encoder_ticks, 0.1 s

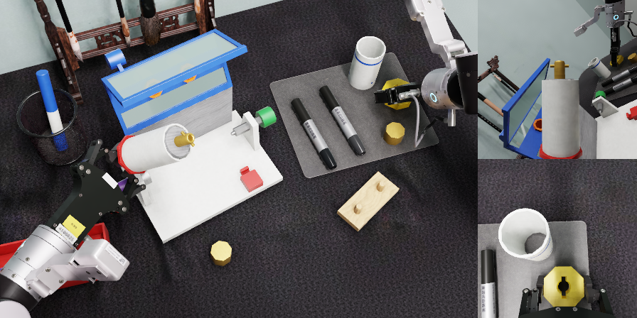R joints 48 49 -60 -73 89 40 -26, 583 -360 31, 57 -1 -82, -3 -100 -1, 51. L joints -67 52 113 -85 -22 -27 27, 527 94 141, 68 -73 -7, -55 -43 -72, 22. Camera 119 59 840, 46 -14 -88, -29 -96 0
2592,2611,1367,1216,3055,2503,1755,51,1283,2639,3330,1078,1799,1736,2357,22

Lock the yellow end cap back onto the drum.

2585,2658,1386,1130,3079,2498,1745,10,1283,2639,3330,1078,1799,1736,2357,0
